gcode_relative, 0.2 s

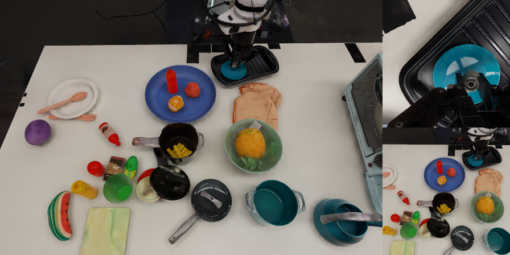R 389 -1 41, 1 0 -100, 42 91 0, 22. Camera 976 -170 661, -45 0 -89, 0 100 0

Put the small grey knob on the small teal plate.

G91 G1 X-4.2 Y-0.1 Z-5.3 A0.1 B0.6 C-0.2 S0.4
